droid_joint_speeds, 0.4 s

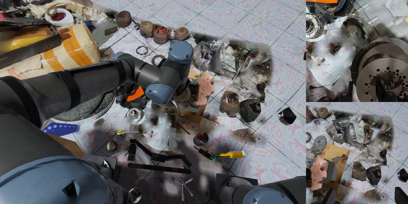R joints -71 -54 -112 -78 81 17, 376 -361 664, 45 -1 -89, -1 -100 1, 88. L joints -113 -102 -118 -50 90 -63, 397 -11 317, 0 0 -100, 64 -77 0, 37. Camera 74 3 1008, 37 11 -92, 14 -99 -7

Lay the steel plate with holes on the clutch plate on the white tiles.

[0.00, 0.00, 0.00, 0.00, 0.00, 0.00, 0.00, 0.00, 0.00, 0.00, 0.01, 0.00, 0.00, 1.00]
